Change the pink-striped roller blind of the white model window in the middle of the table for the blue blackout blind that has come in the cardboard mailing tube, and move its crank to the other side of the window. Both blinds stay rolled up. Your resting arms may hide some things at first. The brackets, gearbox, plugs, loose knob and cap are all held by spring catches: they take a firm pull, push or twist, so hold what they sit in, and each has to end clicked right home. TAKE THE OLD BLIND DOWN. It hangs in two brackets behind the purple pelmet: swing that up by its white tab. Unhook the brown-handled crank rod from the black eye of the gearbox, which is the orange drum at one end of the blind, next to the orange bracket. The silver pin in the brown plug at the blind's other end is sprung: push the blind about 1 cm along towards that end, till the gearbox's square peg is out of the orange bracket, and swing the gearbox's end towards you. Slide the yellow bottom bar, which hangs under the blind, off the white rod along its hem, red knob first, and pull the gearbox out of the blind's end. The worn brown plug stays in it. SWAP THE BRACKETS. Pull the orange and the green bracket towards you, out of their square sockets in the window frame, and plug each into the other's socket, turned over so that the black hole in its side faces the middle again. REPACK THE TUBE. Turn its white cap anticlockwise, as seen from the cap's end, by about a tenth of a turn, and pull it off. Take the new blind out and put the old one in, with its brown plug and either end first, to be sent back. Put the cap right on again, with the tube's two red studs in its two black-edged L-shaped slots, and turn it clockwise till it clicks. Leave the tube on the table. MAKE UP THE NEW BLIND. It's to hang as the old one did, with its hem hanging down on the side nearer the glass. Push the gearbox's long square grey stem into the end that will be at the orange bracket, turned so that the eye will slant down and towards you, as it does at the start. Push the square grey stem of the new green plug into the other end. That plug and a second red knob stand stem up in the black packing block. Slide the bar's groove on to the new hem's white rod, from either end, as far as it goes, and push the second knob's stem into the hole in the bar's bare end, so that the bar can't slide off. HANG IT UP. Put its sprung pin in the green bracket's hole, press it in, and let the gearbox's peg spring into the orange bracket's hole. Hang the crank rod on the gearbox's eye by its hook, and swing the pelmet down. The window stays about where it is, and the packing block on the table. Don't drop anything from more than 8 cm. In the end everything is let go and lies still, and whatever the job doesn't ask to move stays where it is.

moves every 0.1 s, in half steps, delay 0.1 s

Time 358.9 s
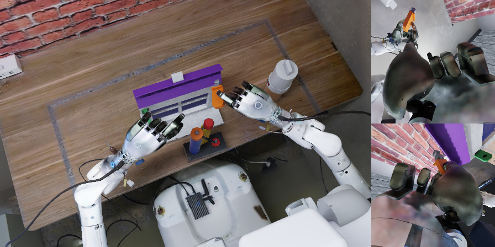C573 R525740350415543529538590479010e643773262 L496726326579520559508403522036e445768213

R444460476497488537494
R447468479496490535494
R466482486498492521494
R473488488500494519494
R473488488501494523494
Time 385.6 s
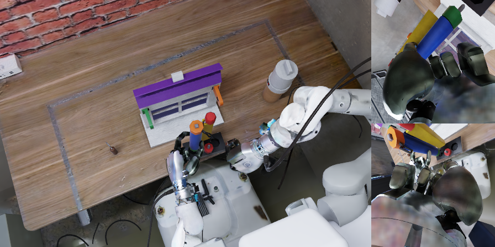C573 R541766313496596528574484566009e645723327 L508789329561503579421501561038e490773177

R490458522492512502500 L502494499503518501490
R482446523485518505500 L508494499504528499490
R479446528487518506500 L502496499504526501490
R470456533489522506500 L500496500503526501490
R463460535487526504500e476508518 L504498499503530501490
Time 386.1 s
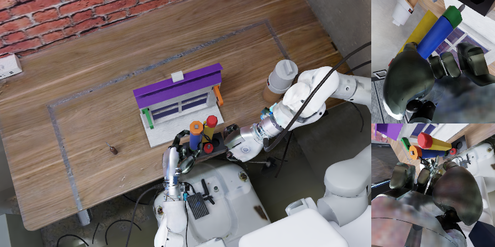C573 R536752318495598517583494556009e643718330 L509789328577501564436502577038e477773180

R467470529489522504500e476512518 L503496501505524503490
R467478523492514502500 L503496501503518501490
R471484522496510499500 L506496498502516499490
R474488519496508499500 L504494499503514501490
R480490515496506499500 L504496499503512501490
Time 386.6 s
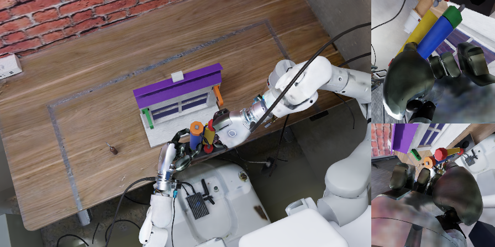C573 R528747324495599511589499545009e638719334 L508789328586501552448501586038e469773185

R483492514496506499500 L506496498502510499490
R485494511 L506496498502508499490
R488494510498504501500 L508496498502506499490
R490494509498504501500 L508496498502506499490
R488496510500504500500 L508496498502508499490
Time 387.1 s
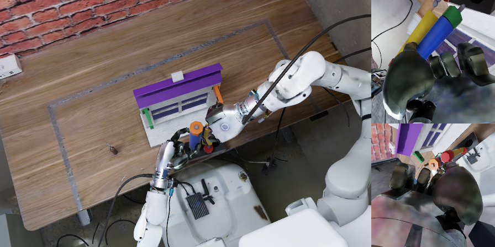C573 R524745327496600508591501542009e634719337 L508789329588501547453500588038e465773188

R490496507499504498500 L508496498502508499490
R495498506 L506498498502520499490
L505500496502534499490
L499500503503522501490
L497498505503506501490
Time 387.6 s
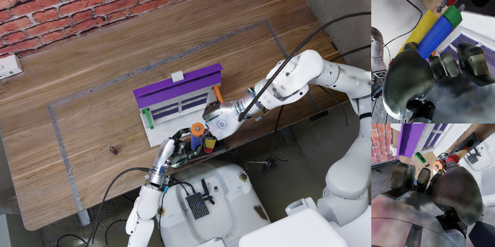C573 R523744328496600508592500540009e632719338 L509789328594500533467500594038e461773193

L506498498
L505498496
L505498496
L504498499
L502498499
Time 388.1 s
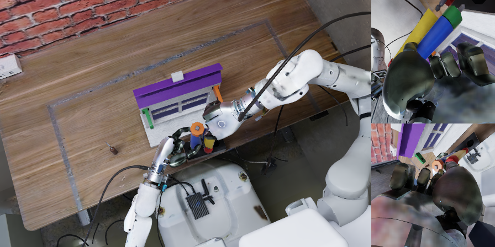C573 R523744328497600508592500540009e632719338 L509789328595500531469499595038e460773195

hold
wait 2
L497508497500494500490
L492518496500486500490
L494526495500488500490
L499526496
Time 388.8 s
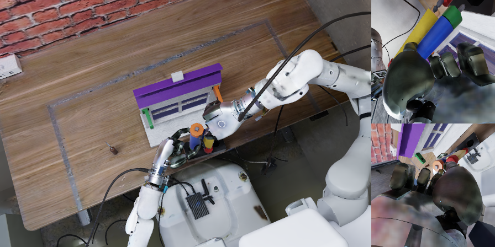C573 R523744328497600508592500540009e632719338 L508792328593500536464498593038e461774194

L500528500
L501530502
L499528503
L497528503
R498518501 L499516503
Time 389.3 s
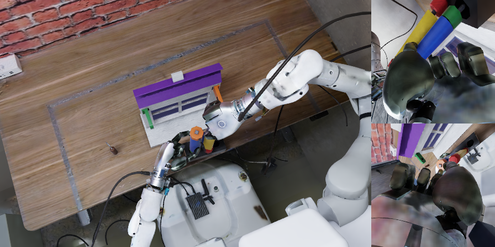C573 R523744328497600508592500540009e632719337 L508799327593500537463498593038e464775195

R498534501 L499508503
R497536499
R499528498
R499522498
R499520498
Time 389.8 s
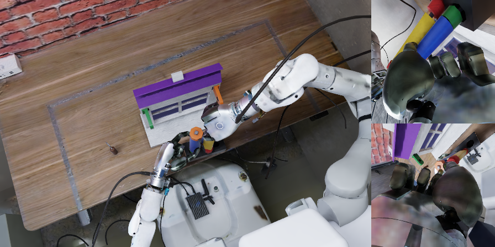C573 R522751328497600508592500539009e632722337 L508799328593500537463499593038e464776196

R499516498
R499516498
R499514498
R499516498
R500510500
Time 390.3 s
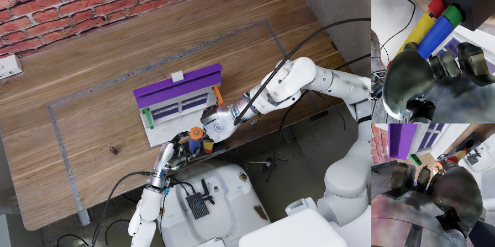C573 R522755328497600508592500539009e633725336 L508800328593500537463499593038e464776196

hold
hold
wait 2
R500508500
R500516500
R501512497
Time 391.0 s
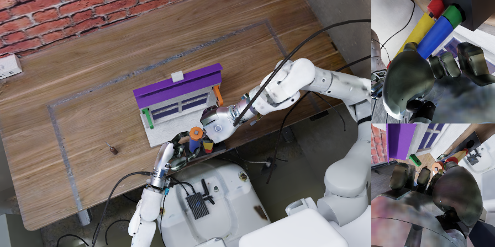C573 R522757329496600508592500539009e633726335 L508800328593500537463499593038e464776196

R501512497
R500516500
R501514497
R501512497
R500516500
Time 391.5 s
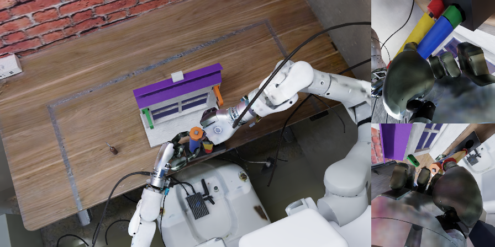C573 R522760328497600508592500540009e634728335 L508800328593500537463499593038e464776196

R500512500
R501514497
R499518498
R501514497
R504512499
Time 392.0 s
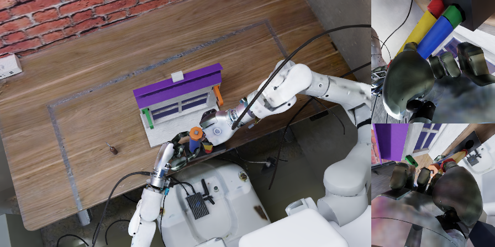C573 R522764328497600508592500539009e634729334 L508800328593500537463499593038e464776196

R504512501
R505512503
R508518504
R509522503
R512524505
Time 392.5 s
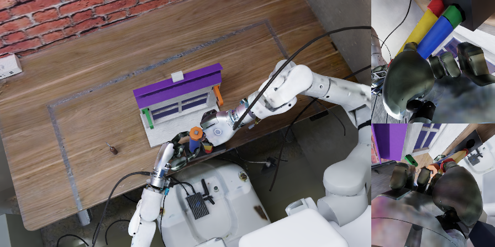C573 R522764328495600507592502540009e635730333 L508800328593500537463499593038e464776196

R512524505
R500500500500500500500
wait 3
R502474499
R502442499
R497440503
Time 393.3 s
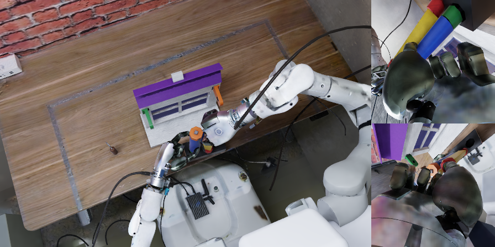C573 R522761328495600507592502540009e635729333 L508800328593500537463499593038e464776196

R502440512504502505500
R509434514506504506500
R509450514506504505500
R520494523509504508510
R536528535512504513510
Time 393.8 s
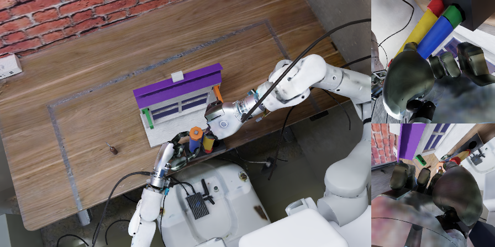C573 R524749331491599511592504538010e638722333 L508800328593500537463499593038e464776196

R546538538512506513500
R544542534510504512514
R543544535512502511514e540558435
R544546534512502511507e521592441
R543540535511502513516
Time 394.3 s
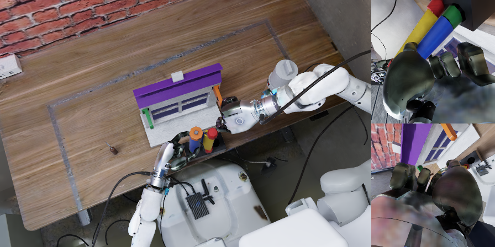C573 R534759340481596523592509537028e651729318 L508800328593500537463499593038e464776196

R547540535512502511515
R544538534511502509507
R550532530513502506519e499566446
R557526526513502502519e501552445
R559524521515502500508
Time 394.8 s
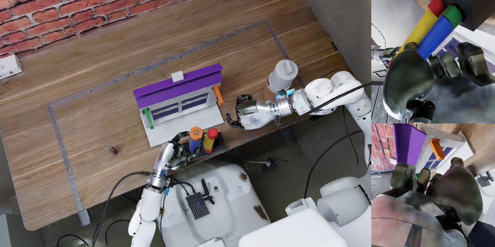C573 R546770349475591534592511538055e652750303 L508800328593500537463499593038e464776196

R557500501513506494500 L500482500501500502490
R560478477511510488500e561442449 L500464500499500504490
R557474475511510488500e561434453 L497458499500500506490
R534488487506504492500 L497468505500498519490
R511496496 L496480514495494531490
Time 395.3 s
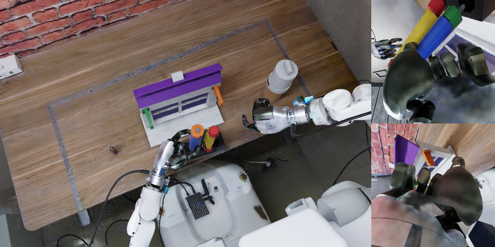C573 R559769347484588544594501534060e660746292 L508794328593505537463497593038e462773193

L494478521494494535490
Re519468488 L495476523496496535490
R498496501e522460484 L495476525496496535490
L497478524497496537490
L497476524499498536490
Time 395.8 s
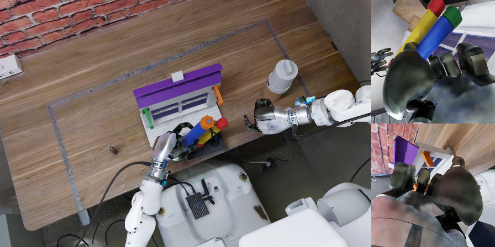C573 R560769347485588544594500534060e663741290 L507792334584535541460491591038e456769192

Re517468488 L497476524499500536490
Re520460485 L498478521500500538490
L500478521501498537490
L504478518503498535490
L503480516503500535490
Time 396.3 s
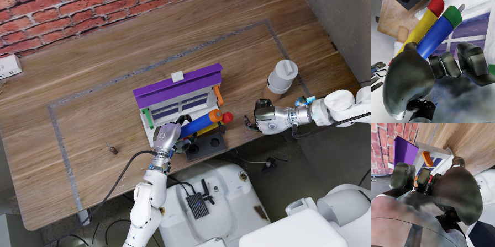C573 R560769347485589544594500534060e665737289 L505789339566562541463479591038e451767197

Re513470489 L502480514503500537490
Re513470489 L502482514505500536490
L506482511507500534490
L505484509507500534490
L504486507509500535490
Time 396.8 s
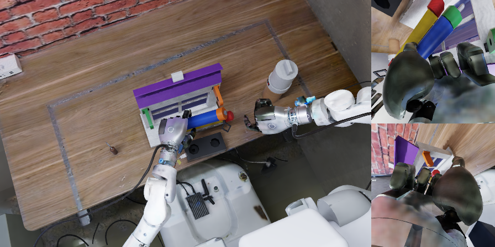C573 R560769347484588544594500534060e666734288 L504786343541579544471465589038e447768206

L504486505509498535490
Re508482493 L504490501508498533490
Re508482493 L507488502510498530490
L504490501512496532490
L504492501512496532490
